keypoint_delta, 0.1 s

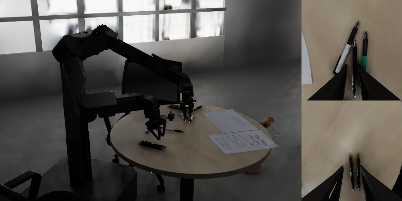R 48 734 1503, 29 94 -16, -46 -1 -89, 41. L 222 783 1890, 5 94 -33, -99 0 -15, 27. Camera 797, 0 34 94, 100 0 0

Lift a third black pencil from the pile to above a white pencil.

R500501501502499504498499496 L500500500504500501496500499
